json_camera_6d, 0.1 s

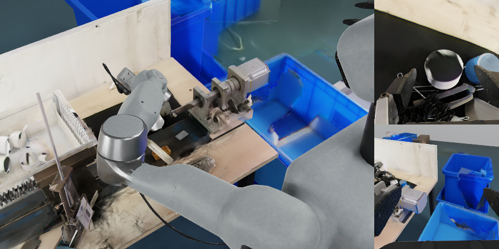R 449 -309 1248, -81 -19 55, 54 -60 59, 100. L -174 -60 1484, -23 15 96, 63 -73 26, 74. Camera 1077, 0 -69 -72
{"right": {"position": [0.449, -0.309, 1.248], "rotation": [-0.222, -0.774, -0.593, 0.536, -0.605, 0.589], "gripper": 0.100}, "left": {"position": [-0.174, -0.060, 1.484], "rotation": [-0.742, -0.667, -0.072, 0.631, -0.730, 0.263], "gripper": 0.074}}

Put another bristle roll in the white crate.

{"right": {"position": [0.449, -0.309, 1.248], "rotation": [-0.222, -0.774, -0.593, 0.536, -0.605, 0.589], "gripper": 0.100}, "left": {"position": [-0.176, -0.055, 1.492], "rotation": [-0.743, -0.666, -0.069, 0.630, -0.730, 0.264], "gripper": 0.075}}
